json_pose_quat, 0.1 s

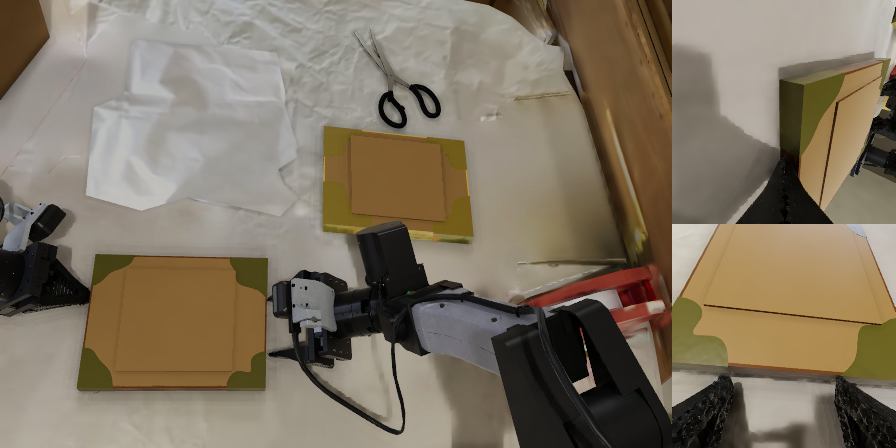R 264 -90 18, 7 80 -60, 100 -1 10, 71. L 315 159 14, -3 -76 -65, -4 -65 76, 0. Camera 5 -12 857, 43 -18 -89, -8 -98 16
{"right": {"position": [0.264, -0.090, 0.018], "rotation": [0.282, -0.621, -0.645, -0.346], "gripper": 0.071}, "left": {"position": [0.315, 0.159, 0.014], "rotation": [0.419, 0.908, -0.026, -0.005], "gripper": 0.000}}

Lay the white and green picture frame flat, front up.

{"right": {"position": [0.259, -0.073, 0.051], "rotation": [0.307, -0.526, -0.672, -0.421], "gripper": 0.070}, "left": {"position": [0.308, 0.144, 0.023], "rotation": [0.454, 0.890, -0.035, -0.018]}}
